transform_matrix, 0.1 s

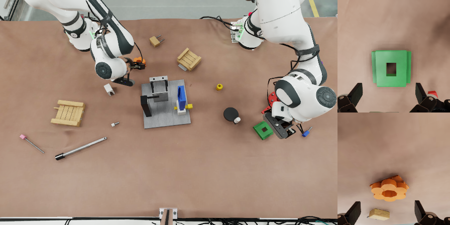R 200 -182 60, -63 17 -76, -27 -96 0, 88. L 583 526 56, 0 1 -100, -87 -49 0, 89. Camera 827 30 932, -34 -2 -94, 0 100 -2
right matrix: 0.734 -0.266 -0.625 0.200 -0.201 -0.964 0.174 -0.182 -0.649 -0.002 -0.761 0.060; gripper: 0.088
left matrix: 0.486 -0.874 -0.003 0.583 -0.874 -0.486 0.008 0.526 -0.008 -0.001 -1.000 0.056; gripper: 0.089

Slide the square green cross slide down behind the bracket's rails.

right matrix: 0.734 -0.266 -0.625 0.201 -0.202 -0.964 0.174 -0.182 -0.649 -0.002 -0.761 0.060; gripper: 0.089
left matrix: 0.487 -0.873 -0.002 0.581 -0.873 -0.487 0.001 0.526 -0.002 0.001 -1.000 0.051
